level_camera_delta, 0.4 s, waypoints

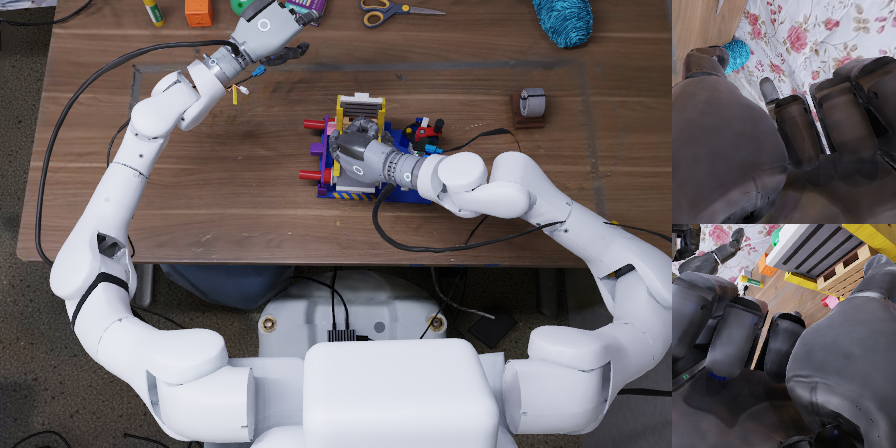R 51 1059 506, 3 42 90, 100 3 -5, 76, tips -67 -126 231, -66 -215 231, -25 -142 130, -7 -151 124, 12 -154 121. L -50 1017 687, 36 74 56, 39 -67 63, 36, tips -55 142 227, -56 189 228, -20 146 129, -1 148 123, 18 153 118. Camera 1279, 0 96 29, 100 0 0

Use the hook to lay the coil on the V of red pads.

R554512482494519525498t500499500i500501500 L500500500500500500501t500501500i500499500
